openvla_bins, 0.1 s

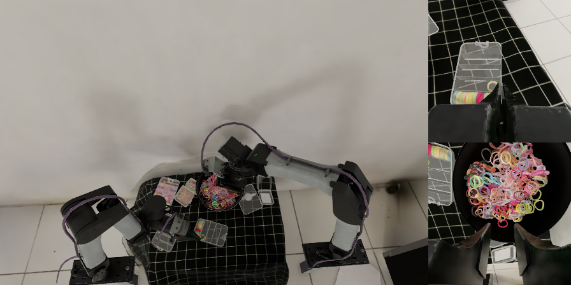R 60 157 946, -44 46 77, 9 -83 55, 34. L -59 339 931, 93 36 4, -29 81 -52, 1. Camera 993, -2 -54 -84

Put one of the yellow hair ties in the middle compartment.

128 129 130 128 129 126 99 128 128 128 128 128 128 0
